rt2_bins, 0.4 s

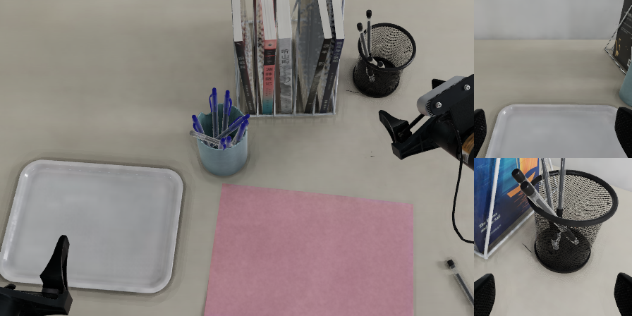R 438 -252 73, 76 41 -49, 51 -86 7, 92. L 185 276 176, 95 -9 -31, -9 -100 3, 100. Camera 3 -4 853, 40 2 -92, 1 -100 -2

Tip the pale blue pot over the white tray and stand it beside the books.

0 98 146 137 106 141 107 36 143 96 113 102 157 105 0
